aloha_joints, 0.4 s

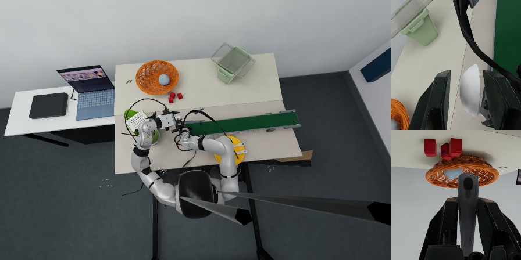R joints -132 -24 120 -6 -23 18 40, 368 64 167, 83 25 -51, -28 96 2, 16. L joints -82 55 -24 4 -25 39 -68, 354 51 281, 38 -81 -45, -88 -17 -45, 29. Camera 53 -4 987, 30 -2 -95, -12 -99 -1
[-1.430, 0.955, -0.420, 0.073, -0.438, 0.673, -1.193, 0.35, -2.298, -0.416, 2.098, -0.099, -0.397, 0.313, 0.690, 0.19]

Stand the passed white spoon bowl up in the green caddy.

[-1.434, 0.941, -0.434, 0.074, -0.428, 0.678, -1.179, 0.00, -2.298, -0.416, 2.098, -0.099, -0.397, 0.314, 0.690, 0.00]
